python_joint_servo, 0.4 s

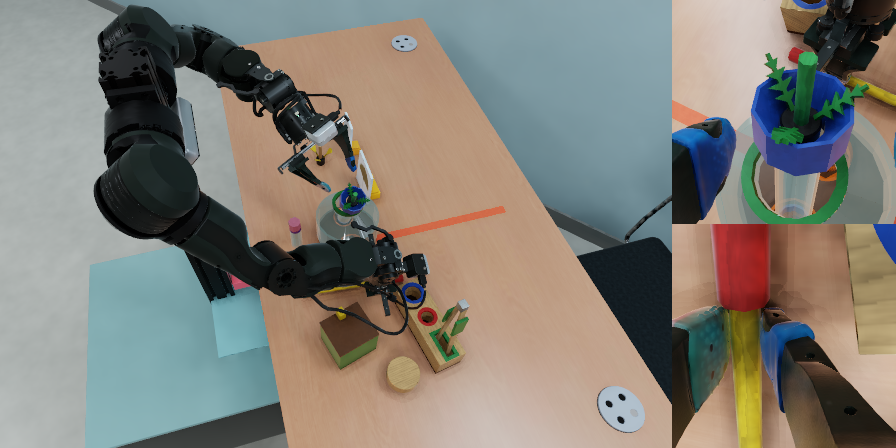R joints 39 11 -31 31 50 -1 -58, 333 -123 16, 8 28 -96, -7 -96 -29, 10. L joints -34 -47 58 116 -42 -7 39, 285 1 237, 44 -67 -60, -89 -43 -18, 56. Camera 122 -561 922, 15 55 -82, 96 -27 0
right.servo_j([0.683, 0.189, -0.549, 0.533, 0.871, -0.020, -1.004])
right.gripper.move(0.010)
left.servo_j([-0.600, -0.812, 1.009, 2.018, -0.730, -0.120, 0.687])
left.gripper.move(0.056)

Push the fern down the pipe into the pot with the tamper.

right.gripper.move(0.000)
left.servo_j([-0.527, -0.881, 0.997, 1.953, -0.696, -0.209, 0.456])
left.gripper.move(0.072)
